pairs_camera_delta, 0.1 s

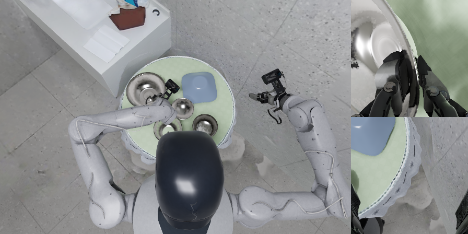R 378 -125 998, -35 -46 81, 89 -43 14, 120. L -81 -90 1179, -13 -28 95, 74 61 28, 4. Camera 1142, -1 -32 -95

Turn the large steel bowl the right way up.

R: position x=+0 y=+0 z=+0 rotation rx=-0.1 ry=+0.0 rz=+0.0 | L: position x=+0 y=+0 z=+5 rotation rx=+0.6 ry=-1.3 rz=+0.4 grip=-4
